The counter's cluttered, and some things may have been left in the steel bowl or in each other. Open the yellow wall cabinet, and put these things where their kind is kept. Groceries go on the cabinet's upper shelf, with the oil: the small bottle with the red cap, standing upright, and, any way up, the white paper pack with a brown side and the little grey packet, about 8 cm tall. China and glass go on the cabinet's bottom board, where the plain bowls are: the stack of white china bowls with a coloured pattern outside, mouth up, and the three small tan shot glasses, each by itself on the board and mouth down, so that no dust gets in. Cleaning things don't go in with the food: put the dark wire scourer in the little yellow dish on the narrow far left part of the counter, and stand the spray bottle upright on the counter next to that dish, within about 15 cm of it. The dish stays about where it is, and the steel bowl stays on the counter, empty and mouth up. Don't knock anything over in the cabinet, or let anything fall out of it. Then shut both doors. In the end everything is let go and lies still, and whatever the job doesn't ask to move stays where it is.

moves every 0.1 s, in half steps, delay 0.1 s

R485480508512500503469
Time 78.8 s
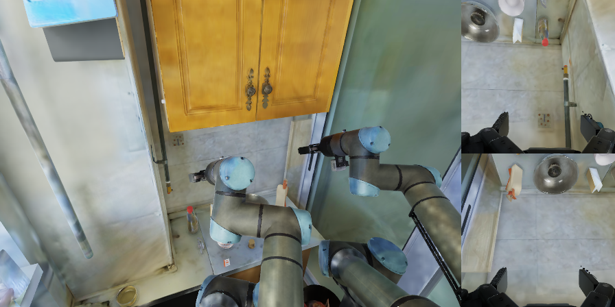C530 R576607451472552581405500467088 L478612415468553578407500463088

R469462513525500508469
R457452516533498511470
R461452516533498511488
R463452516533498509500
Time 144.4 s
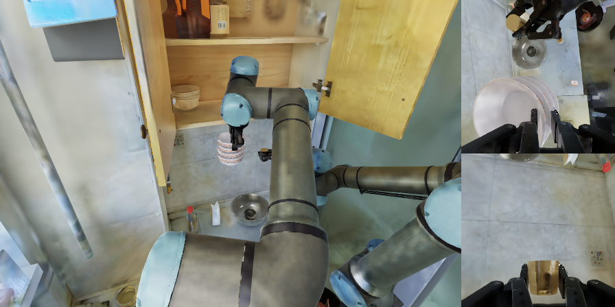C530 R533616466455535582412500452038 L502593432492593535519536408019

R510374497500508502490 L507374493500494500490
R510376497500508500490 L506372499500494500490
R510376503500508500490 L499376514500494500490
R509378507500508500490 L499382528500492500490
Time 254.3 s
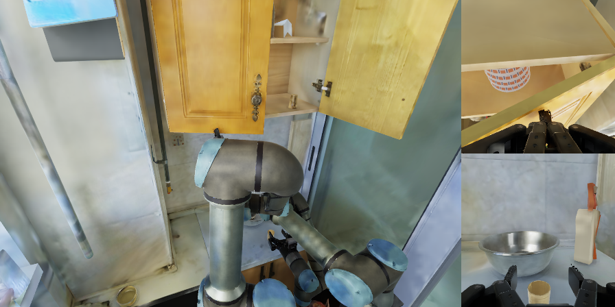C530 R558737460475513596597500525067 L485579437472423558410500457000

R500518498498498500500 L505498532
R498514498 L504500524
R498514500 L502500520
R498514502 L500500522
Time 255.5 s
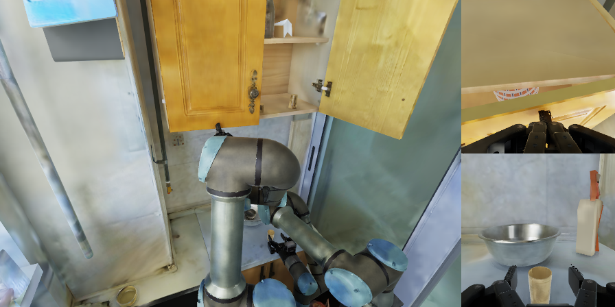C530 R557744460475514596597500526067 L486579448472423558410500457000

R498510502 L497500510
R498510502 L499498510
R500510500 L499500508
R498508502 L499500508
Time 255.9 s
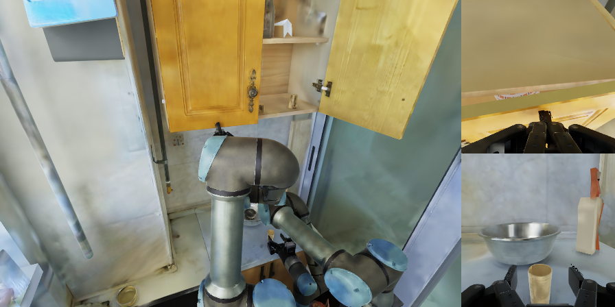C530 R557746461475514596597500526067 L486579450472423558410500457000

R498508502 L499500506
R498506502 L499498506
R500506502 L499500506
R500506500 L499500506
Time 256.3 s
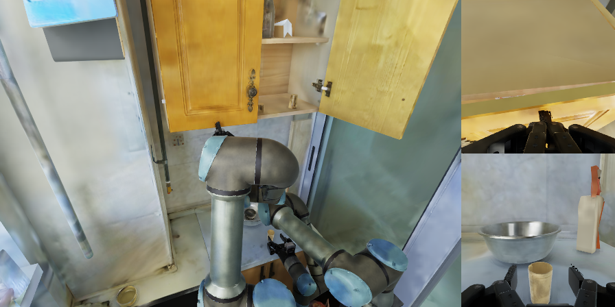C530 R557747461474514596597500526067 L485578451472423558410500457000

R500506502 L499500506
R498506502 L499500506
R498508502 L499500506
R498508500 L499500506
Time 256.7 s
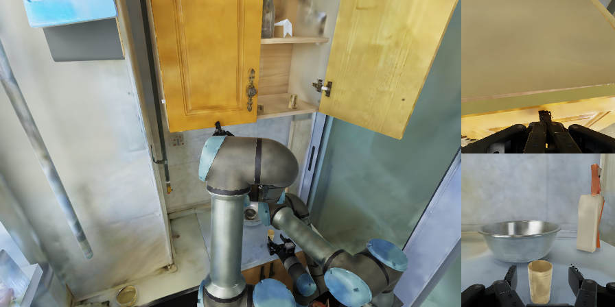C530 R557748461475514596597500526067 L485579452472423558410500457000

R500506500 L499500506
R500506500498498500500 L499500508
R500506502 L499500506
R500504500 L498500504
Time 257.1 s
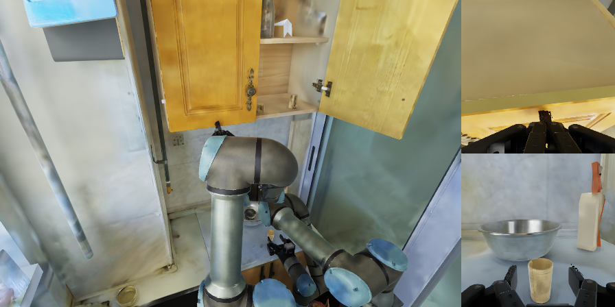C530 R557749462474514595596500526067 L485579453472423558410500457000

hold
hold
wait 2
R497508510
R494514521
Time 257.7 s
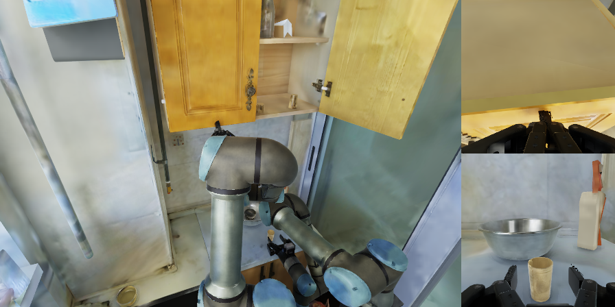C530 R557749462474515595596500527067 L485578453472423558410500457000

R491518527
R494510517
R494510519
R494510523
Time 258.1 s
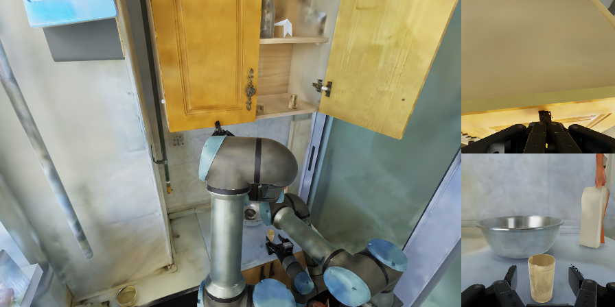C530 R556752465474515595596500527067 L485578453472423558410500457000

R491514529
R494508519
R494508519
R494510523
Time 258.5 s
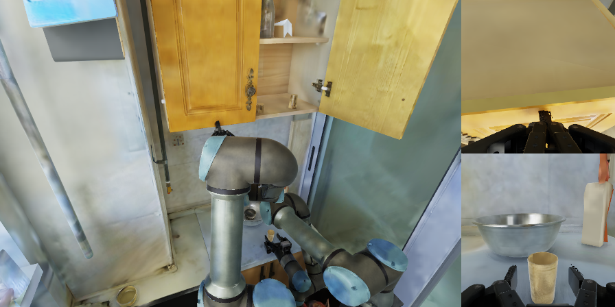C530 R554755469474515595596500527067 L485578453472423558410500457000

R493516529
R494510521
R497502508502500498460
R500498502502500498460
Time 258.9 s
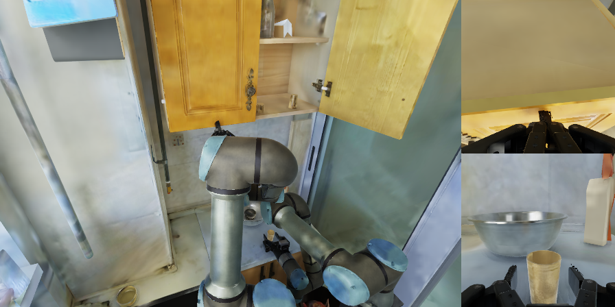C530 R553757472474515595596500527066 L485578453472423558410500457000

R500498500502500500460
R500498502500500500460
R500500500500500500464
R500500502500500500464
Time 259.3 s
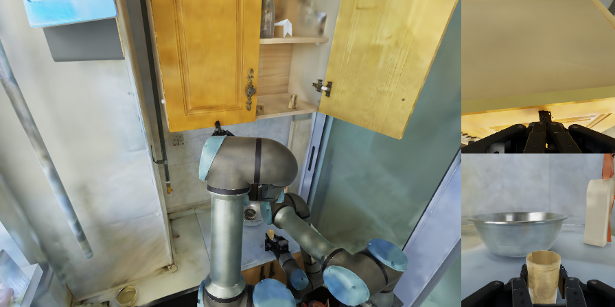C530 R553757472474514595596500527037 L485578453472423558410500457000

R500500502500500500464
hold
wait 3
R503484494
R507470485
